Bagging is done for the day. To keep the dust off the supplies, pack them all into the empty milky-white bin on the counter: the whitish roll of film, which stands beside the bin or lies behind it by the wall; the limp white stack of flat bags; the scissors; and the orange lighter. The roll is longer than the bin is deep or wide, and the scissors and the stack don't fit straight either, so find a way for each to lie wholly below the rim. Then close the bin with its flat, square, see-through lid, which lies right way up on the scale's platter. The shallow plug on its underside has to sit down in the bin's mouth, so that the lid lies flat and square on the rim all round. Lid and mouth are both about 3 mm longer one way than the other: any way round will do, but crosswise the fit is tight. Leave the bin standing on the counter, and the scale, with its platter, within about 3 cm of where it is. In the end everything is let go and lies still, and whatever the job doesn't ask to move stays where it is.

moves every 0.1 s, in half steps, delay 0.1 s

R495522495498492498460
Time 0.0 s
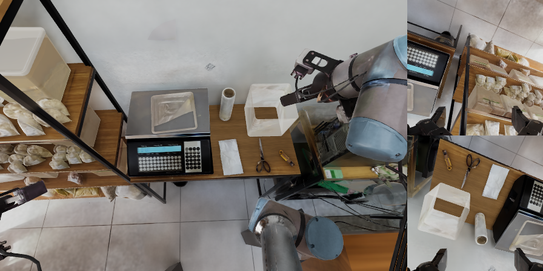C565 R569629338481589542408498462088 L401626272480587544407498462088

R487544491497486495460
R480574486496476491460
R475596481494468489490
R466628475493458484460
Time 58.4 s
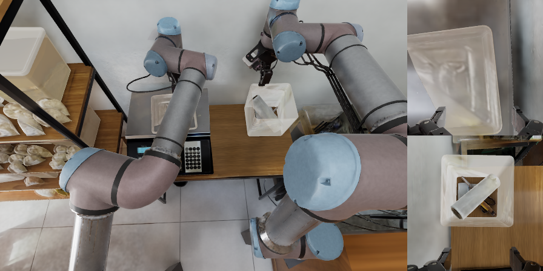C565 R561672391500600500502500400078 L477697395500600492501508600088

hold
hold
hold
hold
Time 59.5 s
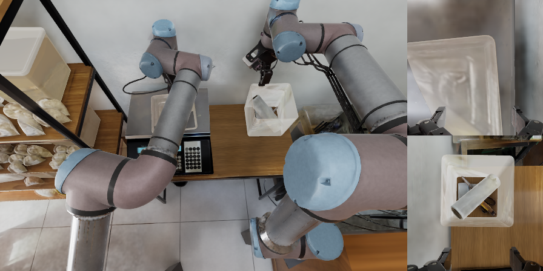C565 R561672391500600500502500400078 L470700394500600492497508600088

L431560490500486498500
L457560493500490500500
L476550495
L488540498
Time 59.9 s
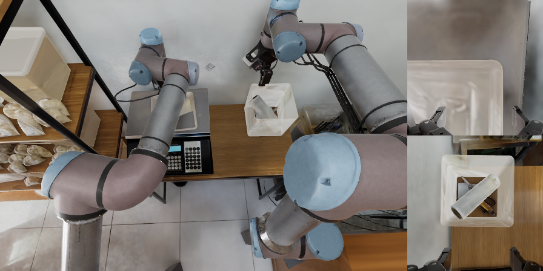C565 R561672391500600500502500400078 L460707393501600491490509599088

L495528495
L496520489
L497512477
L495504464
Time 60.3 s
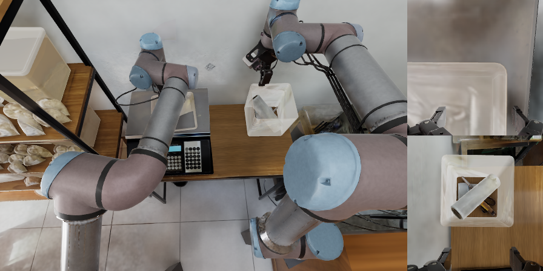C565 R561672391500600500502500400078 L460711392501600491489509599088

L495496454
L493494445
L494496442
L492494439
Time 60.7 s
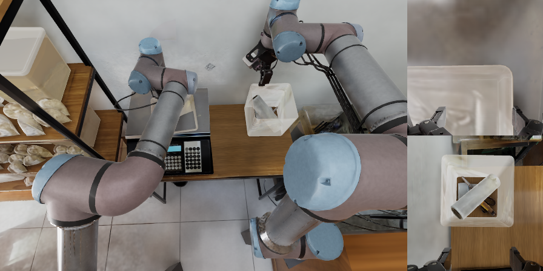C565 R561672391500600500502500400078 L459712387501600491489509599088

L494494438
L494494438
L495494436
L497496436
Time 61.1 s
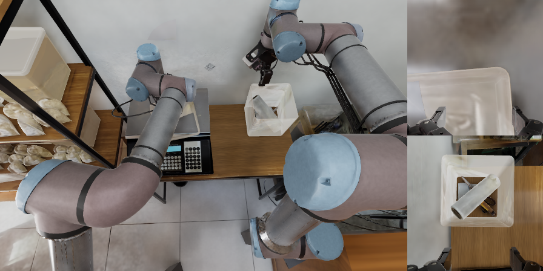C565 R561672391500600500502500400078 L458712380501600491489509599088

L497496436
L499496436
L501496437
L503494435
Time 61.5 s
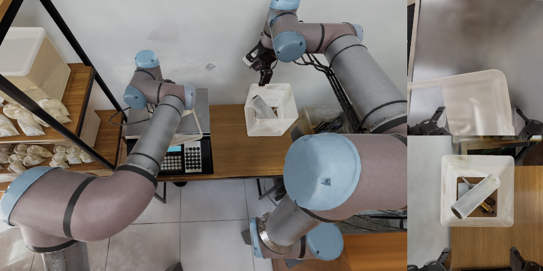C565 R561672391500600500502500400078 L458712372501600491489509599088

L504486442
L505478446
L508444453504502499500
L513412458509504498500
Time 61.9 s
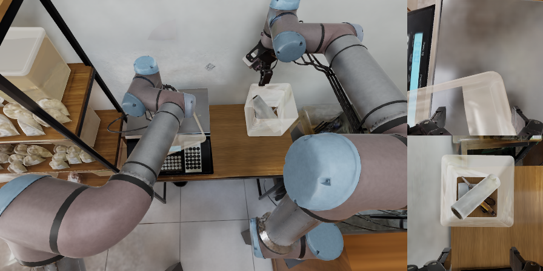C565 R561672391500600500502500400078 L458711365500600491489509599088

L534400444531514496500
L554398427554524497500
L571410413575534495500
L582422400589540494500
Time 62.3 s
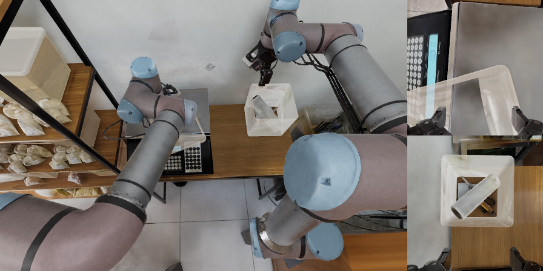C565 R561672391500600500502500400078 L462701359501600502494498600088

L583438393596542491500
L582452388600544490500
L570474386601542486500
L561494384602542482500
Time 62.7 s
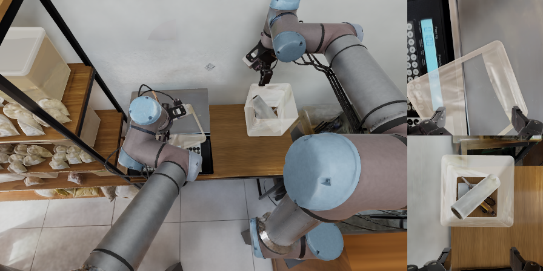C565 R561672391500600500502500400078 L472693347508592538510461592088

L545522389598540479500
L530524406580532480500
L519540408578532477500
L511538418563526480500
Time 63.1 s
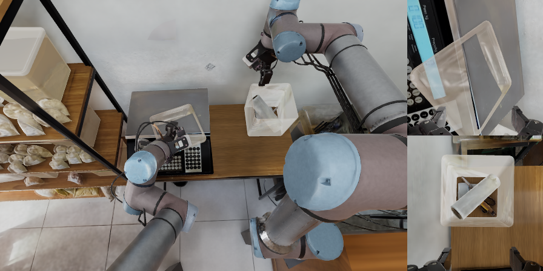C565 R561672391500600500502500400078 L478695337521572566518431570088

L505550415566528479500
L502560413568528477500
L500556422562526478500
L498552430553522480500
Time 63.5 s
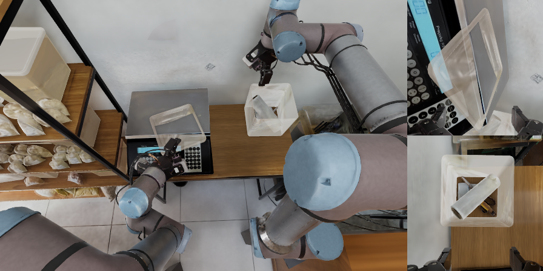C565 R561672391500600500502500400078 L480700328534551579518414548088

L497538446540516486500
L496524460526510491500
L497512475515506495500
L499506485509504498500
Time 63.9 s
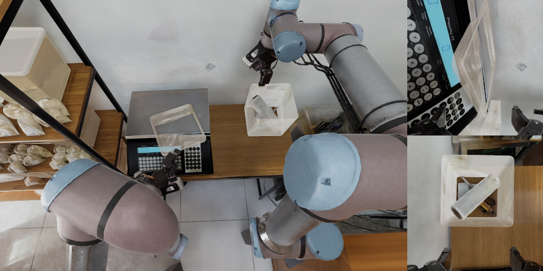C565 R561672391500600500502500400078 L480706322543534584515406530088

L499502494
L499500496
hold
hold
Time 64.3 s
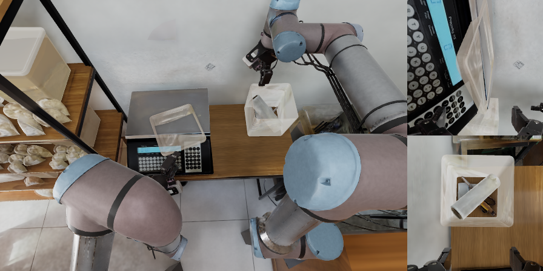C565 R561672391500600500502500400078 L479706320544531584515405527088

hold
hold
hold
L500504510505498495460
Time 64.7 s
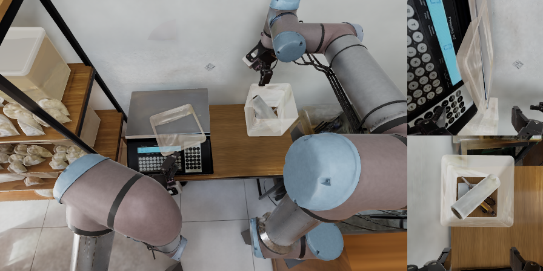C565 R561672391500600500502500400078 L479706320545531584515405527088

L500508518514498493460
L501516533526498485460
L501524545537498481490
L502524551539498479460
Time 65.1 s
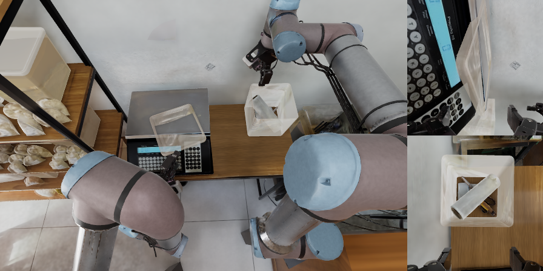C565 R561672391500600500502500400078 L479707322545525586512403522071

L501524555539498479460
L499518555530498484474
L499512555523498488477
L500508551516498491481
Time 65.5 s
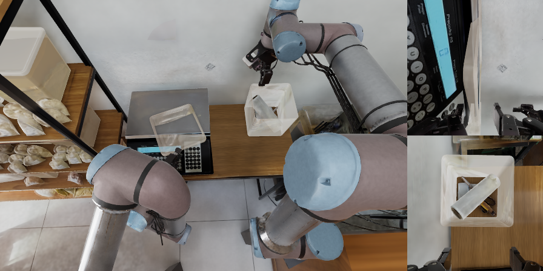C565 R561672391500600500502500400078 L480709329546508589504400507037

L498504549511500494493
L499502536507500495500
L499502524
L499502514
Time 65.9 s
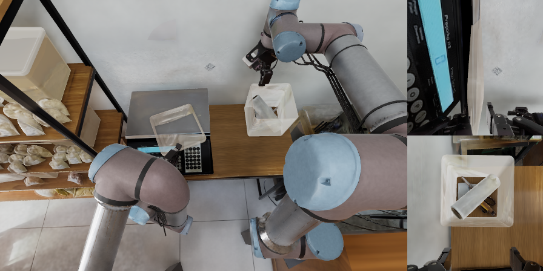C565 R561672391500600500502500400078 L479710335545502589501400502024

L501502506
L502502502
L500502500
L500502500
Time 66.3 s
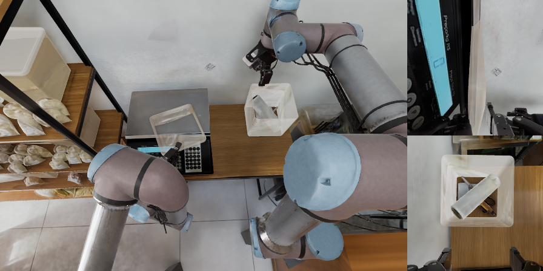C565 R561672391500600500502500400078 L479710336545501589500400501024

hold
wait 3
L500500500502500502476
L500500500502500502476
L500500500500500500476
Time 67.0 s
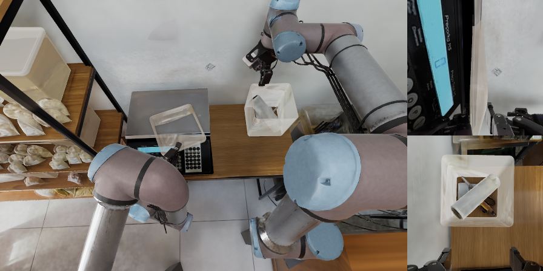C565 R561672391500600500502500400078 L479710336545501589500400501024

hold
L500500500500500500485
L500500500500500500492
L500500500500500500492
